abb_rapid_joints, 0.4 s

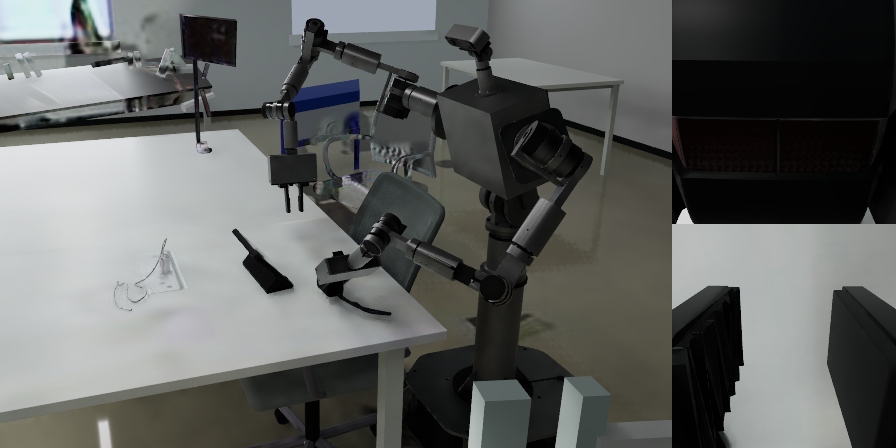R joints 40 35 -41 -90 118 53 139, 406 -330 131, 2 16 -99, -100 8 0, 30. L joints 36 82 -65 -83 -59 62 38, 417 44 49, 5 -78 -62, -100 -7 0, 46. Camera 1007 1673 840, -32 -88 -34, -94 34 0
T_ROB_R: MoveAbsJ [40.1,35.5,-40.6,-89.7,117.6,53.0,139.2], vmax, fine, tool0;
T_ROB_R: g_MoveTo 29.9;
T_ROB_L: MoveAbsJ [36.1,81.9,-65.0,-82.8,-59.1,62.4,38.3], vmax, fine, tool0;
T_ROB_L: g_MoveTo 46.1;

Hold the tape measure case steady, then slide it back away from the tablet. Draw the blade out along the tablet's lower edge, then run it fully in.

T_ROB_R: g_MoveTo 29.5;
T_ROB_L: MoveAbsJ [40.1,82.1,-64.3,-88.8,-55.8,61.9,34.7], vmax, fine, tool0;
T_ROB_L: g_MoveTo 35.1;
